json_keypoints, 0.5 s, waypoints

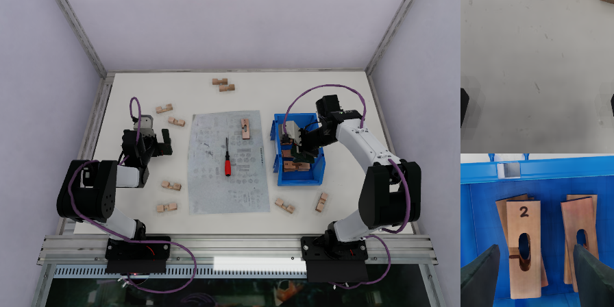R 285 -196 105, 9 63 -77, 100 -3 9, 46. L 379 286 47, 92 -6 -38, -5 -100 4, 87. Camera -173 1 948, 48 2 -88, 1 -100 -2
{"right": {"points": [275.1, -271.0, 197.8, 252.5, -195.0, 101.8, 318.4, -196.7, 107.8]}, "left": {"points": [268.0, 293.3, 92.7, 375.9, 232.5, 48.9, 381.4, 339.1, 44.7]}}

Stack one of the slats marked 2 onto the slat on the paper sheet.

{"right": {"points": [280.8, -270.1, 141.0, 248.6, -195.4, 46.7, 314.9, -197.4, 45.8]}, "left": {"points": [268.1, 293.3, 92.8, 376.0, 232.5, 49.1, 381.5, 339.1, 44.9]}}
